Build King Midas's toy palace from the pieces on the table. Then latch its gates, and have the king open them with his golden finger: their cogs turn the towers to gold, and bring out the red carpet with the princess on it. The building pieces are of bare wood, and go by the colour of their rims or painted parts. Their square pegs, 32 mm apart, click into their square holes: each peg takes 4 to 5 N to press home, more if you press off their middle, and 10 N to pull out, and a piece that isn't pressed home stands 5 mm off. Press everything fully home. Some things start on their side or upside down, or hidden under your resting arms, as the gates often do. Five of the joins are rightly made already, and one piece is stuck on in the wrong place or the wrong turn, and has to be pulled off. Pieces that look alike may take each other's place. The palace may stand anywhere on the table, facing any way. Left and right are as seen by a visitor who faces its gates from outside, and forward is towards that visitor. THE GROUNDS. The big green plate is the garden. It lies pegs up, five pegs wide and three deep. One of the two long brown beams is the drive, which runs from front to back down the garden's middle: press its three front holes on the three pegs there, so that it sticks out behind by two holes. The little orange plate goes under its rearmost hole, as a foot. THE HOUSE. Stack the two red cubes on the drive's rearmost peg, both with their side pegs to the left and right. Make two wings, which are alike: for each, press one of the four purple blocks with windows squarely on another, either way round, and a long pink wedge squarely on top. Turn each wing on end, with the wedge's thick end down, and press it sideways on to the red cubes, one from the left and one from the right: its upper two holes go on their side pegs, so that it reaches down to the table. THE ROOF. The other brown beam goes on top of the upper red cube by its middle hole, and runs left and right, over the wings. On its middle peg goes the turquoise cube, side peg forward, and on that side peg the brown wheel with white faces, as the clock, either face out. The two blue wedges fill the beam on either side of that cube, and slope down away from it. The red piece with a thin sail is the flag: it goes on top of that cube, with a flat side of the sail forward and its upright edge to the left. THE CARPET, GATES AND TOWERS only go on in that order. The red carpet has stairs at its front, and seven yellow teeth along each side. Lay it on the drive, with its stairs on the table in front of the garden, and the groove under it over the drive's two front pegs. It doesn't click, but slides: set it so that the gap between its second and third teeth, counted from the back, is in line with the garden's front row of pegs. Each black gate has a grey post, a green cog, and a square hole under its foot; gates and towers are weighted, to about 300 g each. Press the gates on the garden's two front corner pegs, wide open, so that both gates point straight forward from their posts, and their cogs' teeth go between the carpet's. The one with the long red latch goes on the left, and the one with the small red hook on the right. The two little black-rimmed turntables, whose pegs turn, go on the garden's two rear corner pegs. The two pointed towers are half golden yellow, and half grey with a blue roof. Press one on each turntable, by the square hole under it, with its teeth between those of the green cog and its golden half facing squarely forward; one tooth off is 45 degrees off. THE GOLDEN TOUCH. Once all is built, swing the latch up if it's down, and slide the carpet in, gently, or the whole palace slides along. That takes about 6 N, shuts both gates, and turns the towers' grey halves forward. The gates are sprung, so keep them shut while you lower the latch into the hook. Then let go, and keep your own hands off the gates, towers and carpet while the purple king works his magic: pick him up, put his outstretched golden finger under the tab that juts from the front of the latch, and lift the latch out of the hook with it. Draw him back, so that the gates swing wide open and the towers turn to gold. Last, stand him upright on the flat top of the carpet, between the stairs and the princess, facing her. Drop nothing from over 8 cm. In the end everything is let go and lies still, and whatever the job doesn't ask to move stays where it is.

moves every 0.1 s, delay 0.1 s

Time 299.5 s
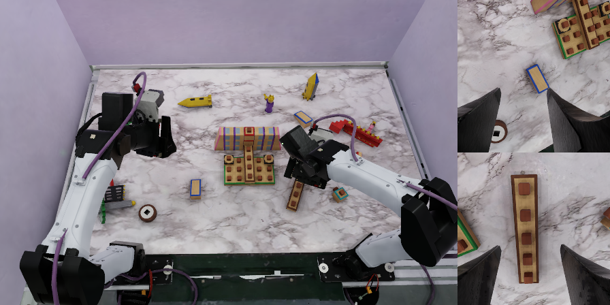C560 R559724360518587545593499464064 L463689366543570557590474464049

R497519501
R497521501
R497521501
R497519502
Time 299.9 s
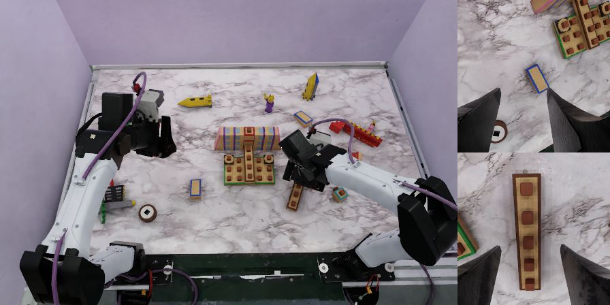C560 R559728360517587546594500465064 L463689366543570557590474464049

R496516502
R496512502
R497511501
R498512501
